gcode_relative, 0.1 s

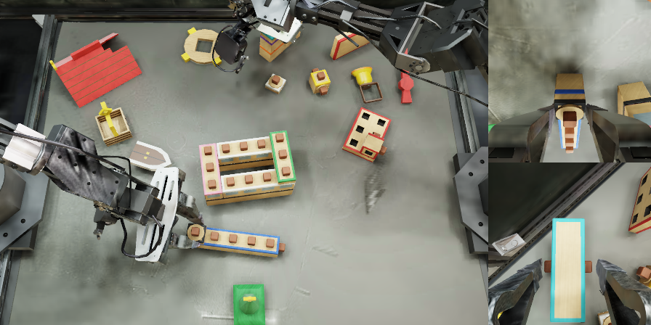R 351 -59 75, 36 -35 -87, -69 -73 1, 54. L -68 96 47, -4 -41 -91, 99 -12 1, 30. Camera -267 12 839, 38 0 -92, 1 -100 0

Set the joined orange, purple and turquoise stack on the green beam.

T1 G91 G1 X0.0 Y0.0 Z0.0 A0.0 B0.0 C0.1 S13.8
T2 G91 G1 X0.0 Y0.0 Z0.0 A0.0 B0.0 C0.0 S0.0
